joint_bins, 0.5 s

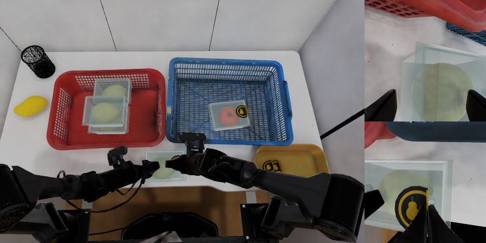R joints 60 83 -41 -10 31 67, 165 -52 119, 25 30 -92, 4 -95 -30, 1. L joints -53 90 -14 4 -29 -68, 167 59 65, 38 -61 -70, 4 -74 67, 65. Camera -21 -21 902, 39 -4 -92, -3 -100 3

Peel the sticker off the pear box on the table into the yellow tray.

128 128 128 128 128 128 0 127 128 128 127 128 128 164
